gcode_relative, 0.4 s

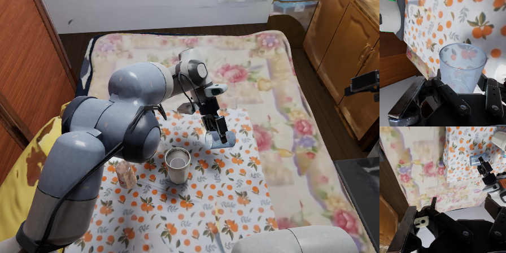R 326 -494 458, 46 25 -85, 2 96 29, 88. L 475 -198 100, -62 -29 -73, 68 28 -68, 65. Camera -127 -25 958, 62 -6 -78, -10 -100 0

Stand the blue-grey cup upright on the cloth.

T2 G91 G1 X-13.7 Y-2.2 Z-2.2 A9.2 B7.7 C12.0 S24.8
